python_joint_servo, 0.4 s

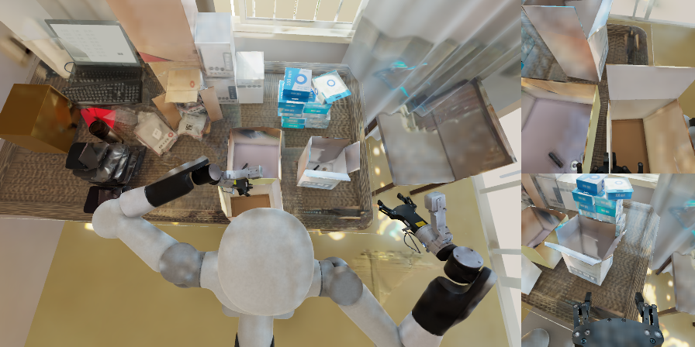R joints -69 43 108 -123 54 59 65, 256 -434 352, 76 30 -58, 37 -93 1, 69. L joints -79 61 74 -126 -58 60 -36, 314 68 189, 9 -54 -83, -99 -15 -1, 3. Camera 80 10 1119, 30 2 -95, 7 -100 0
right.servo_j([-1.196, 0.752, 1.889, -2.153, 0.948, 1.021, 1.137])
right.gripper.move(0.069)
left.servo_j([-1.373, 1.064, 1.289, -2.206, -1.008, 1.050, -0.633])
left.gripper.move(0.003)

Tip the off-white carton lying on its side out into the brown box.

left.servo_j([-1.375, 1.060, 1.293, -2.207, -1.010, 1.061, -0.628])
left.gripper.move(0.013)
